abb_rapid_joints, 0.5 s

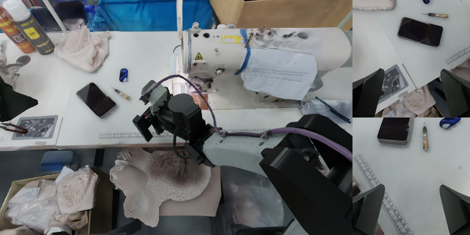R joints 39 113 49 45 -14 -3, 365 97 60, 57 77 -30, 80 -60 -3, 86. L joints 37 93 83 -51 50 53, 356 383 204, 71 -42 -57, -50 -87 2, 87. Camera 99 16 569, 44 -3 -90, -3 -100 1
T_ROB_R: MoveAbsJ [38.9,112.6,49.4,45.1,-13.5,-2.7], vmax, fine, tool0;
T_ROB_R: g_MoveTo 85.9;
T_ROB_L: MoveAbsJ [37.4,92.9,82.5,-51.3,49.7,53.5], vmax, fine, tool0;
T_ROB_L: g_MoveTo 86.8;

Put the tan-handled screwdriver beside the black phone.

T_ROB_R: MoveAbsJ [38.0,107.6,48.5,50.0,-14.8,-2.8], vmax, fine, tool0;
T_ROB_R: g_MoveTo 87.0;
T_ROB_L: g_MoveTo 87.0;
